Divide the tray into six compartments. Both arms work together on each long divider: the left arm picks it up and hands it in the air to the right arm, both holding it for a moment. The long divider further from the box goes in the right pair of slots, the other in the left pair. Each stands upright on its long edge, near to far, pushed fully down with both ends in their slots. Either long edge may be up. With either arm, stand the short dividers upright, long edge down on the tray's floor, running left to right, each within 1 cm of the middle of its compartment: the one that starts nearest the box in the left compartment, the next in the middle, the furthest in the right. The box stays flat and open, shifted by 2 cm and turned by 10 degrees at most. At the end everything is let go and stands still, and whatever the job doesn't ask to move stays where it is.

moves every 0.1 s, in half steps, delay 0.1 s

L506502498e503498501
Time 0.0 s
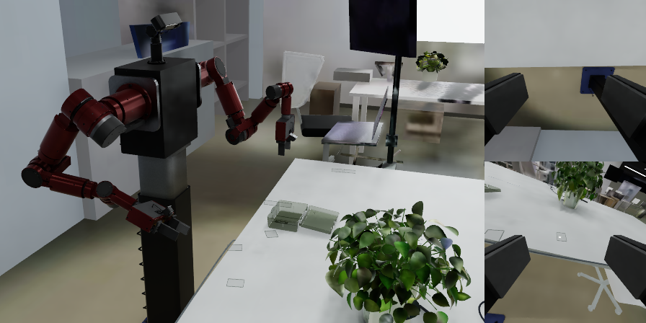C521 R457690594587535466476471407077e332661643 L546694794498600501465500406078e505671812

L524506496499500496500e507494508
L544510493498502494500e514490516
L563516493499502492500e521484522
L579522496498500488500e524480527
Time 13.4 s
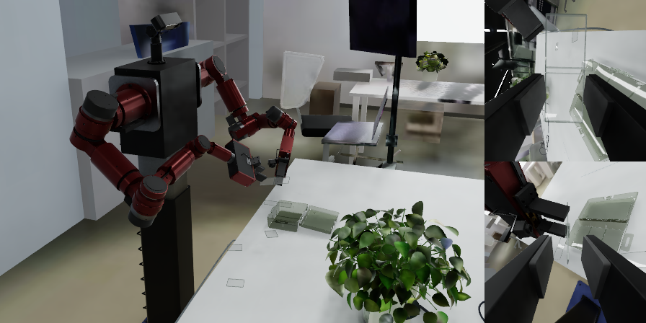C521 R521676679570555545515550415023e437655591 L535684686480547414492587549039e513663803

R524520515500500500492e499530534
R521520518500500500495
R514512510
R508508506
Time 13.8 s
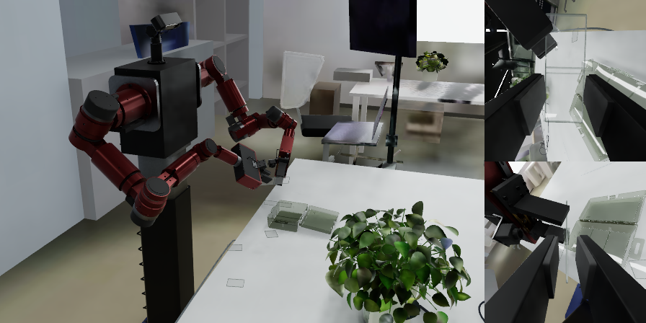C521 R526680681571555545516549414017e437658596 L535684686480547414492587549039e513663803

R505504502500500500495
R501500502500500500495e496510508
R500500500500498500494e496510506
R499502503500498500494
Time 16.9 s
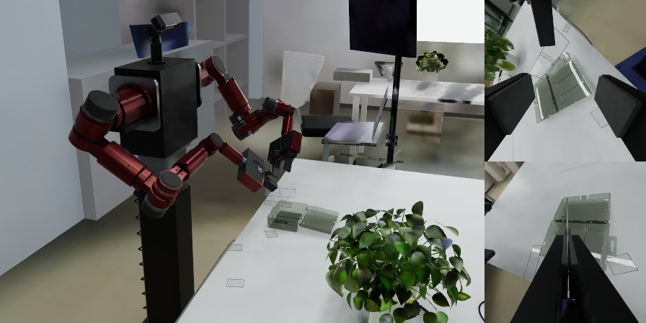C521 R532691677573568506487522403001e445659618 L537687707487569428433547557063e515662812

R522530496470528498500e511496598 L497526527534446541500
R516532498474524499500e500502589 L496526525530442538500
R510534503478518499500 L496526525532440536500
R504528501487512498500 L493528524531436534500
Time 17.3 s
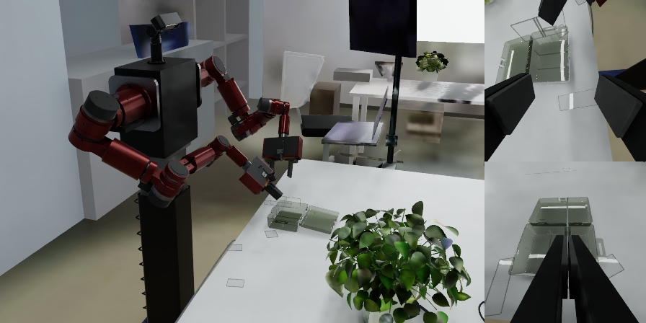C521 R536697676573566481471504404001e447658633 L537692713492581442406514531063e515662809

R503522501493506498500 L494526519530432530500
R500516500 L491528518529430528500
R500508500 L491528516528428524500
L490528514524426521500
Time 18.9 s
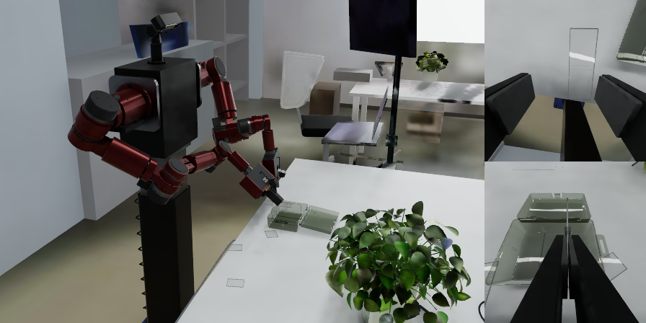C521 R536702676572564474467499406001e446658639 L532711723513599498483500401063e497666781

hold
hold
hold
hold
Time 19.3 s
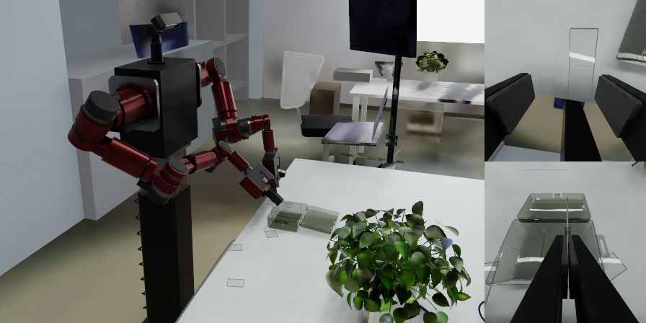C521 R536702676572564474467499406001e446658639 L532711723513599498483500401063e497666781

hold
R498502501500500500508
R498506501
R500514500503500501500
R500520500
R499520498
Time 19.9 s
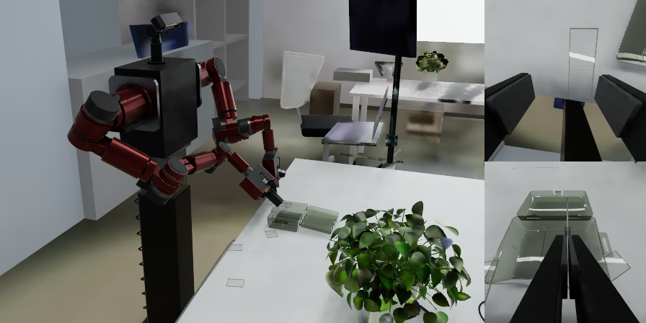C521 R536704676572565475467500406001e445659640 L532711723513599498483500401063e497666781

R499520498
R500516500
R498512501
R498506501
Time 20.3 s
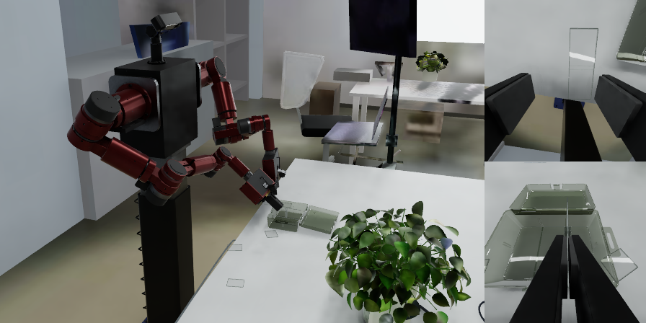C521 R536707676572565475467500406001e444660640 L532711723513599498483500401063e497666781

hold
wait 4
R500504500500500500506
R500508500
R500514500
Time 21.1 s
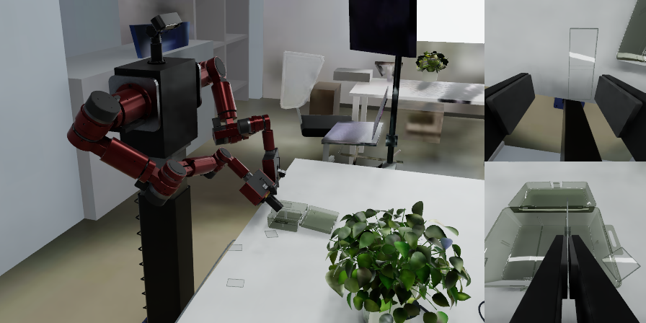C521 R536708676572565475467500406001e444660640 L532711723513599498483500401063e497666781

R500518500
R500518500
R500518500
R500512500
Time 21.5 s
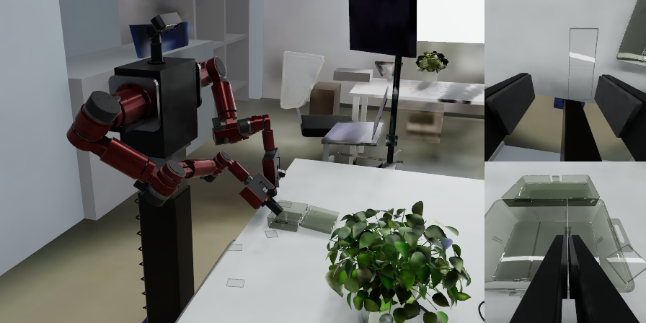C521 R536712676572565475467500406001e443661641 L532711723513599498483500401063e497666781

R500506500
R500502500500500500514
R500500500500500500513
hold
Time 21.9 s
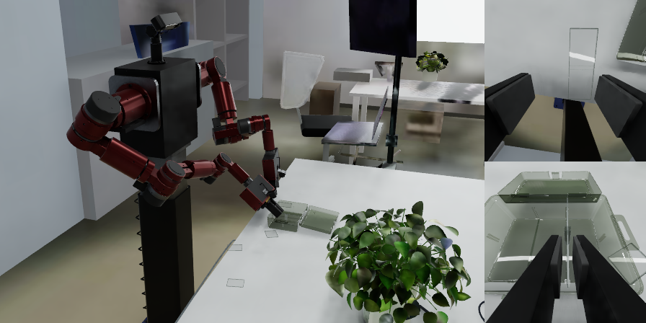C521 R536713676572565475467500406015e443661642 L532711723513599498483500401063e497666781

hold
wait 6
R498492501
R494486502
R491476503 L499500498500500500495
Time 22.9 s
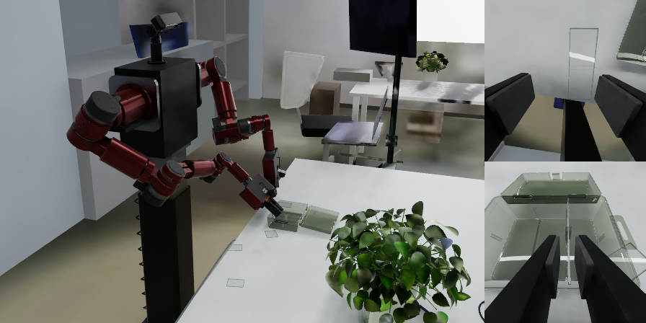C521 R536712676572565475467500406014e443661640 L532711723513599498483500401063e497666781

R488466502501498497500 L499502498500500500495
R485460501509490490517 L499512490500498500492
R484460497516486486517 L496522482500498500493
R480464490526480482500 L495532479
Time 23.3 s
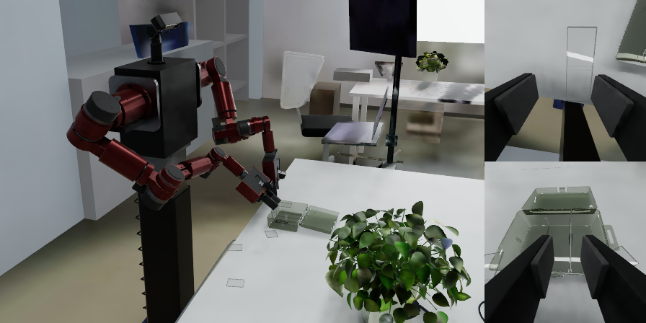C521 R532703677578561484474508404032e441664630 L532713721513599498483500401054e497666780

R475464490533474480500 L496538478
R471456478534472488500 L496536482
R467444480534468494500 L498532488
R467430484532470501500e460498410 L500520494
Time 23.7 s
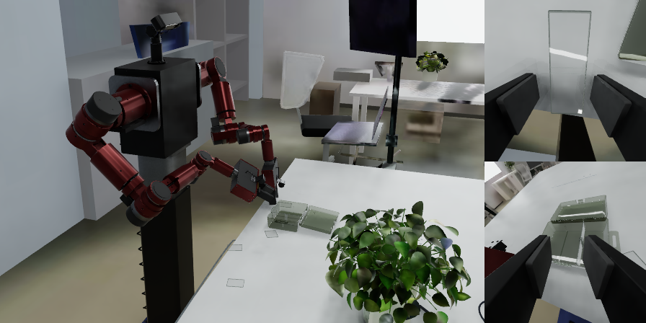C521 R527693678583553515496533406031e434668611 L532720717513599498483500401054e496666779

R467428484527472510500e477480423 L499512498
R475434494520478510500 L500506500
R484446491512484511500
R492466496506490506500
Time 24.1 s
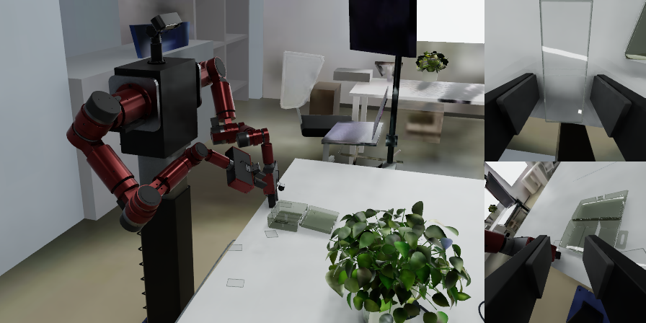C521 R520679677572554543511552415031e431663595 L532722717513599498483500401054e495666779

R501480496503496501500
R499492498
R501496497e498506505
Re498508507
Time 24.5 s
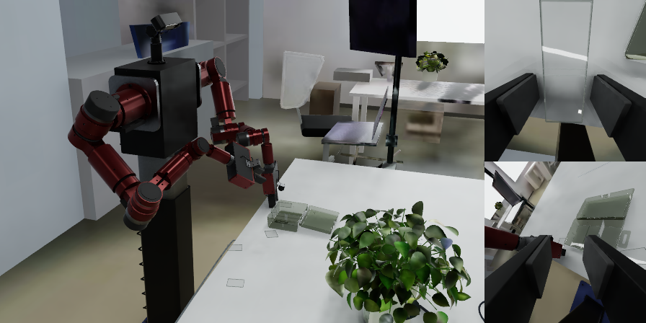C521 R520676676571554545512553416031e432660592 L532722717513599498483500401054e495666779

hold
hold
hold
L500500500500500500495
L500500500500500500495
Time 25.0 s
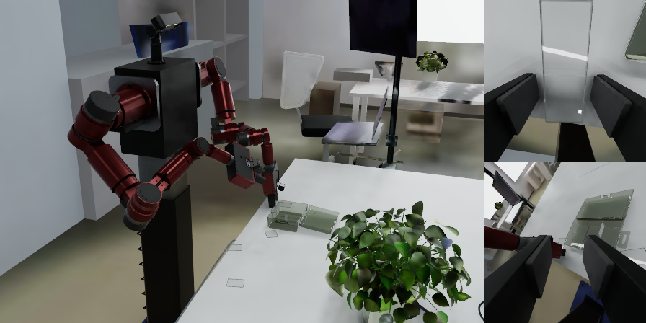C521 R520676676571554545512553416031e432661592 L532722717513599498484500401052e495666779

L500500500500500500491
L500500500500500500491
L500500500500500500491
L500500500500500500491
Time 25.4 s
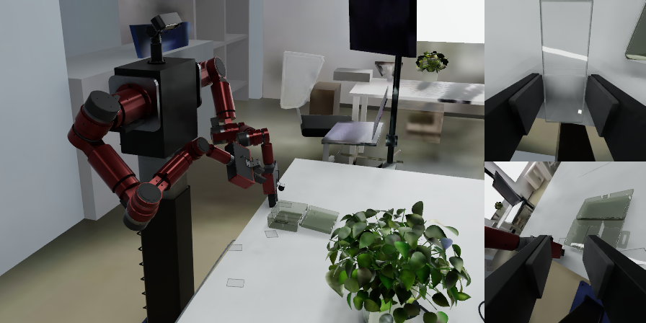C521 R520676676571554545512553416031e432661592 L532722717513599498484500401041e495666779

L500500500500500500491
L500500500500500500495
L500500500500500500495
R500500500503500501500 L500494500500500500495
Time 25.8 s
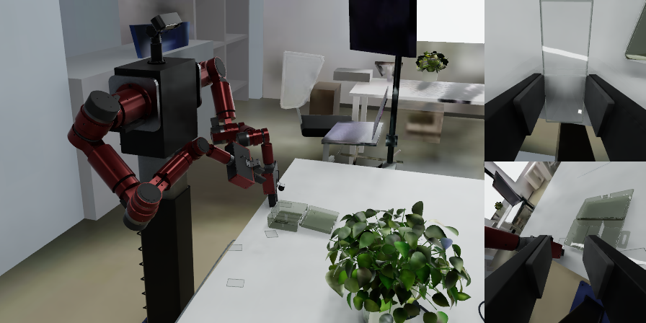C521 R520676676571554545512553416031e431661592 L532722717513599498484500401039e496666779

R500502500504500501500 L500488500500500500506
R501502497507498502500 L499476496498504501500
R501502496510498503500 L498466494498508501500
R501500496506500500500 L498458488495524504500
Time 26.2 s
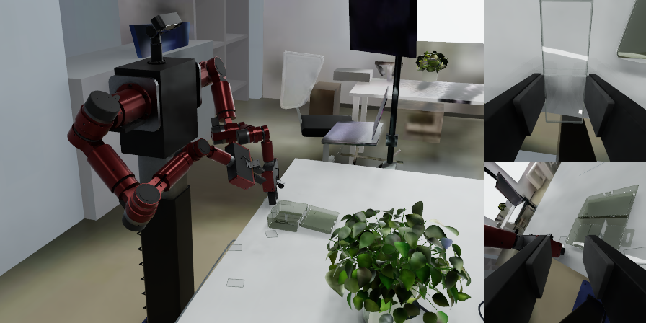C521 R520676676570553548513557419031e431661592 L531718717512599498481500402039e497665779

L497454480491538505500
L501456474487554505500
L499458468484568503500
L501458468482570498500
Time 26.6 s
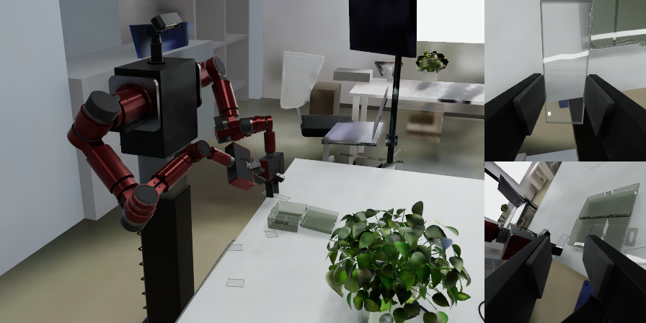C521 R520676676570552549513558420031e430662591 L530708711504599485442490419039e502662780

L503460467479572495500
Re496508508 L506466468477572489500
Re496510508 L506468470476570485500
L505470473474570481500
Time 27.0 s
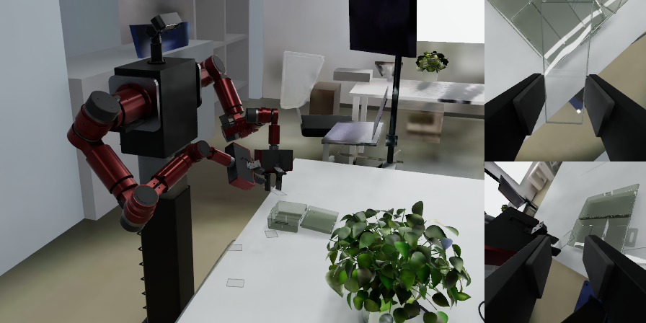C521 R520676675570552549513558420031e429662592 L530701704498595469410484459039e507659784

L507470472473568478500
L508474474474566473500
L508476474472566469500
L506478475473564465500e508504523
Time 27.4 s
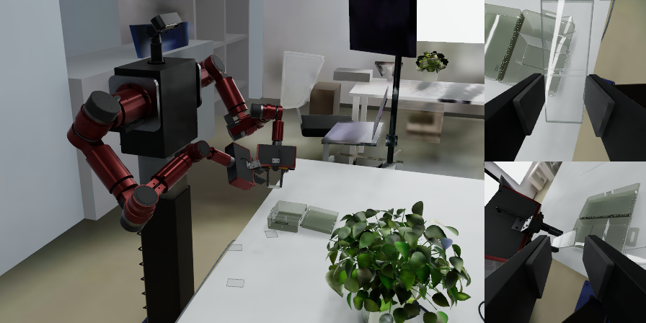C521 R520676675570552549513558420031e429663592 L531695697492586449402503521039e513658791

L508478476472560461500e505506520
L506482475471558459500
L508484476470558456500
L509486478470554451500
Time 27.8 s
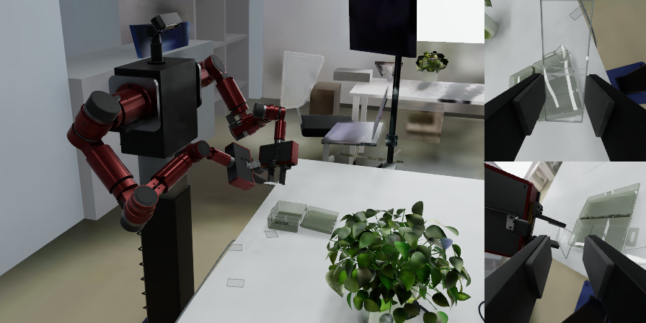C521 R520676675570552549513558420031e429663592 L532690690491574434429542557039e514658796

L512486479471550449500
L508490480474546450500
L510490481474540450500e492514513
L508494487480530460500e488516508
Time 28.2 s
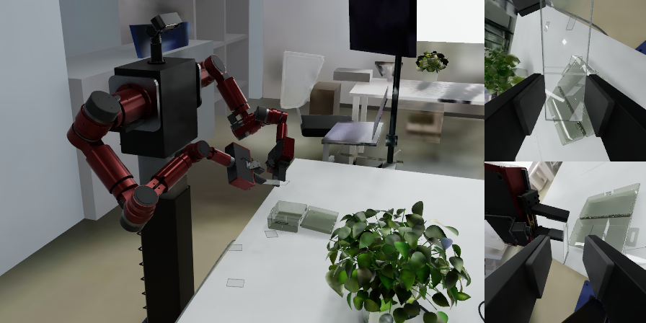C521 R520676675570552549513558420031e429663592 L535687685492562422477575561039e515659801

L502496489486522471500
Re496508508 L500498494492510484500
Re496508508
hold
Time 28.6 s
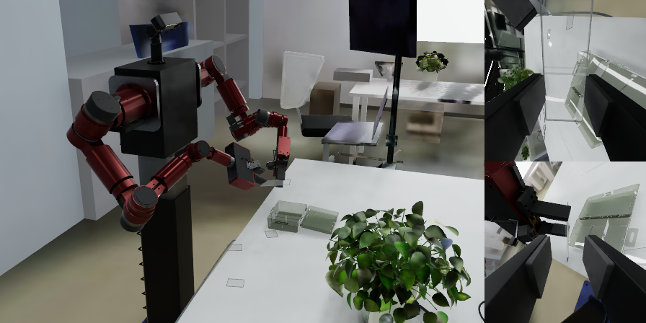C521 R520676675570552549513558420031e429664593 L535686684493557418492581557039e514661802

hold
hold
hold
R505504502500500500495
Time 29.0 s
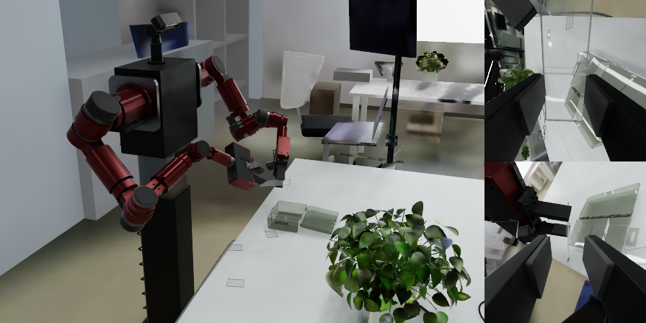C521 R520676675570552549513558420031e429664593 L535686684493557418492581557039e514661802

R510506505500500500495
R516512509500502500491
R522518515500502500491
R523520517500500500493
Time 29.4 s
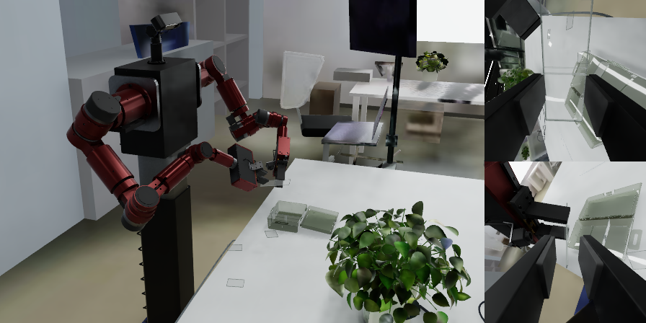C521 R523678677571552548512558420021e430664595 L535686684493557418492581557039e514661802

R522518515
R514512510 Le491508493
R508506506 Le490508491
R505502502500500500495
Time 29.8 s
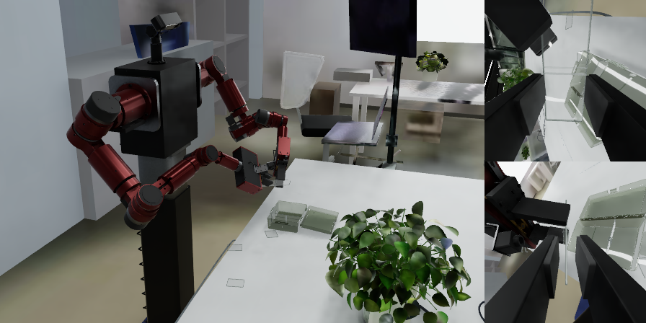C521 R527682679571552548512558420016e432665598 L535686684493557418492581557039e513662801

R501500502500500500495
R501500502500500500494
R500500500500500500494
R500500500500500500495
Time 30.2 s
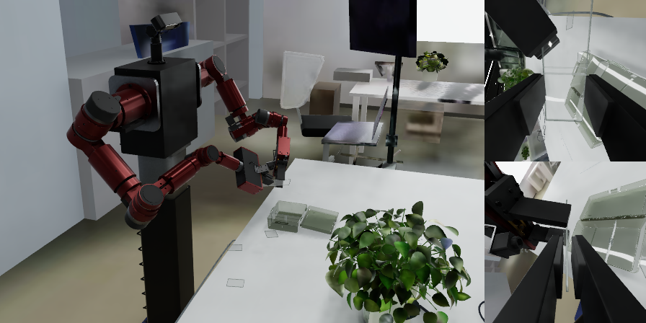C521 R527682680571552548512558420004e432665598 L535686684493557418492581557039e513662801

R500500500500500500495
hold
hold
hold
R500500500500500500506
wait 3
L500500500500500500519
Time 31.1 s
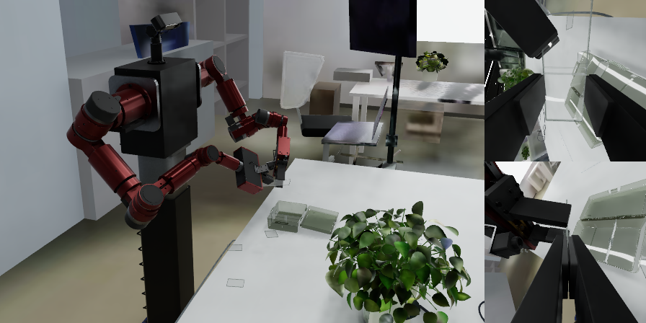C521 R527682680571552548512558420001e432665598 L535686684493557418492581557039e513662801

L500500500500500500519
L500500500500500500507
hold
hold
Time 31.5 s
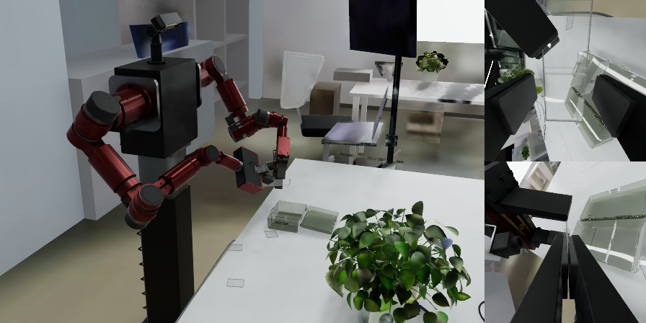C521 R527682680571552548512558420001e432665599 L535686684493557418492581557058e513662802

hold
L501494510
L502488518
R503502501 L504478537500498506500
R503504503498502501500 L505468551498496513500
R511510507489508504500 L504462566498486530500
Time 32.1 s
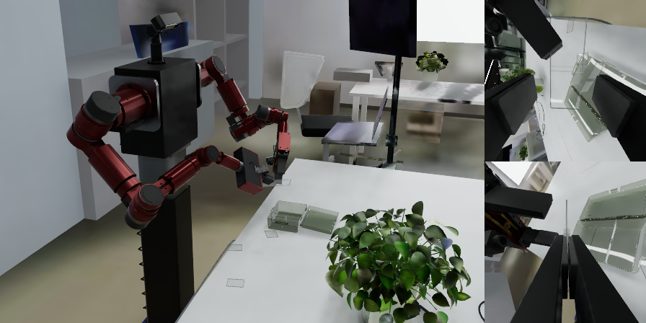C521 R527682680571552547511558419001e434664601 L536681691491556418487581557058e514663807

R520516514482512504500 L501460576498480547500
R528520524473514503500 L499462577498476566500
R533528527466520506500 L498462577501472580500
R533526529463522504500 L497464575503472580500
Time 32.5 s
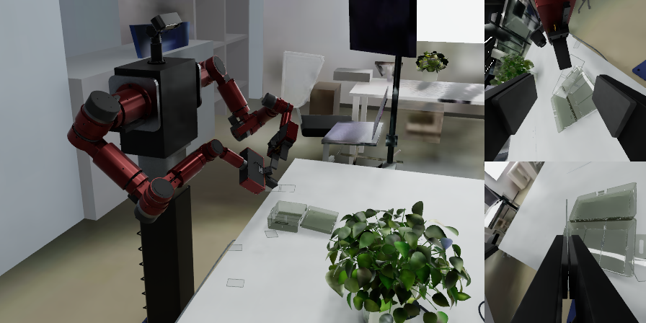C521 R533688682573563525497540409001e441662613 L534672707479548415440562549058e513664818

R531526527463522504500 L497466575504474579500
R524524526465524502500e523480619 L498474560504482566500
R518524521463524498500e508482624 L501480546505488549500
R509530525470518500500 L502488529504492528500
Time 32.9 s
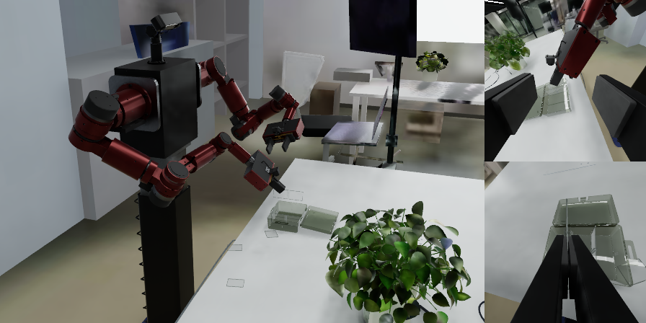C521 R539695685574567492478513403001e447657635 L532665720470537412411521540058e512665826

R507528514474516499500 L503496514502496512500
R505524509485510499500 L499498504500498506500
R501520508493504498500
R499514503
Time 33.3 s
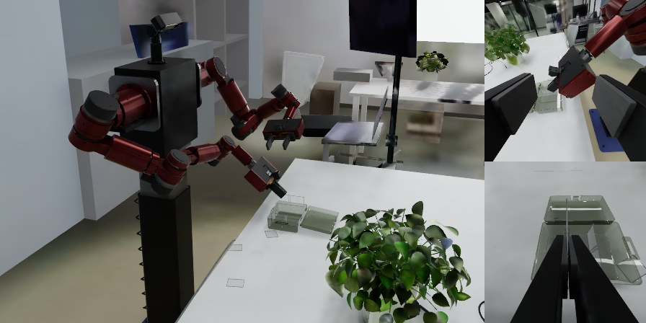C521 R540700687573564477469501405001e447654650 L533664722469536412409516538058e511665828

R499508503
R500504500
hold
hold
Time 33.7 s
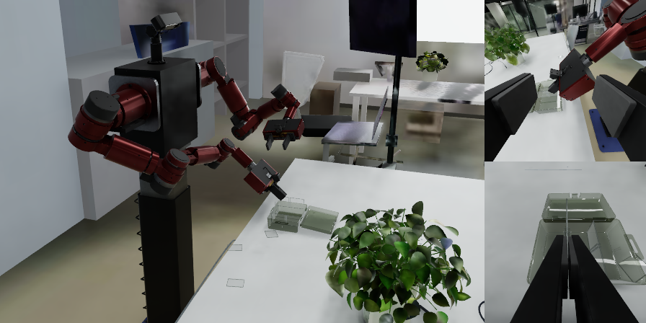C521 R540701687573564477469500405001e446654651 L533664722469536412409515538058e511665828

hold
R500504500499500503508
R500508500
R501510502
R501516502
R500520500
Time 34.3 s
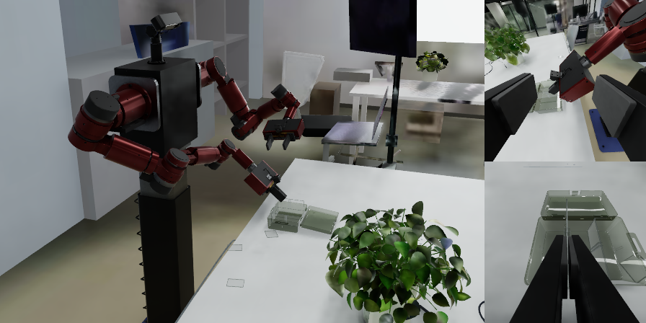C521 R540704687572565476469499405001e445654653 L533664722469536412409515538058e511665828

R500520500
R500514500
R500510500
R500506500
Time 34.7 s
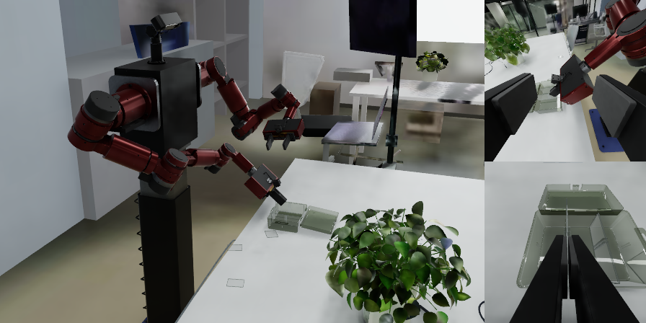C521 R540707687572565476469499405001e444654654 L533664722469536412409515538058e511665828

hold
hold
Re506496494
Re506496494
hold
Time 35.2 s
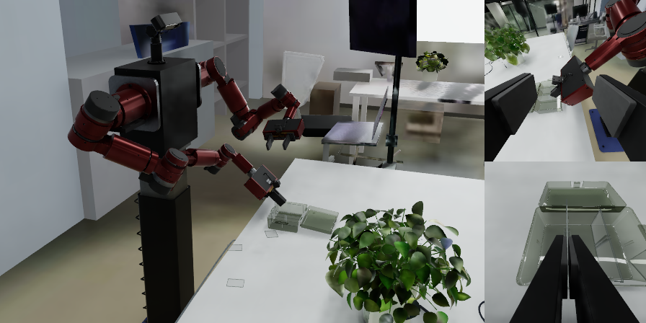C521 R540707688572565476470500405001e445654654 L533664722469536412409515538058e511665828

hold
hold
hold
hold
